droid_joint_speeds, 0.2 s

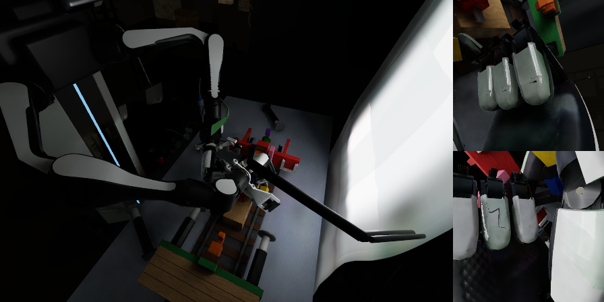R joints -17 -96 112 -99 53 -18, 547 69 100, 4 11 -99, 13 -99 -11, 18, tips 39 90 66, 40 47 71, 23 74 8, 39 72 -5, 53 72 -17. L joints 51 -75 65 25 -40 132, 440 67 54, 61 -8 -79, 1 -99 10, 18, tips 29 -95 71, 31 -50 72, 20 -74 9, 32 -73 -5, 47 -73 -20. Camera 619 -317 679, -32 60 -73, 88 47 0

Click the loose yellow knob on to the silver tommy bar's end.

[0.02, 0.09, -0.26, -0.18, -0.26, 0.12, 1.00, 0.000, 0.000, 0.000, 0.000, 0.000, 0.000, 0.000, 0.000, 0.000, 0.000, 0.000, 0.000, 0.000, 0.000, 0.000, 0.00, 0.00, 0.00, 0.01, 0.00, -0.01, 1.00, 0.000, 0.000, 0.000, 0.000, 0.000, 0.000, 0.000, 0.000, 0.000, 0.000, 0.000, 0.000, 0.000, 0.000, 0.000]
